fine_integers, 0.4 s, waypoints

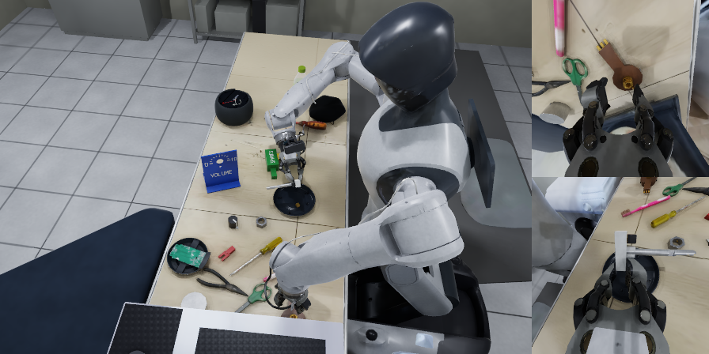R 306 -36 88, -35 84 -41, 94 32 -16, 17. L 275 397 79, -3 -5 -100, -88 47 1, 41. Camera 291 835 1122, 9 -64 -76, -99 -15 1
30613,-3586,8846,-12813,-16027,-6324,1656,27458,39693,7862,15939,-26460,378,4126

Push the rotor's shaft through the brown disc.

30604,-3576,8858,-12808,-16027,-6324,0,26949,42246,8127,17153,-26388,-87,4186
